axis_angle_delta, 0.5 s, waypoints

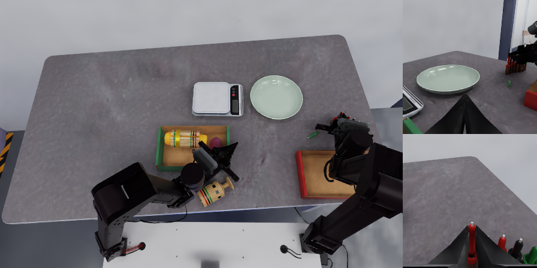R 404 -469 81, 92 -27 -27, -28 -96 0, 6. L 289 -87 131, 66 -75 1, -75 -66 0, 0. Camera 0 -14 878, 41 4 -91, -2 -100 -5

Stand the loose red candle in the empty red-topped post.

right position: 0.0 0.0 -1.4; rotation: -0.26 -0.94 0.20 0.2; gripper: 0.0
left position: 0.0 0.0 0.0; rotation: 0.78 0.62 -0.04 0.1
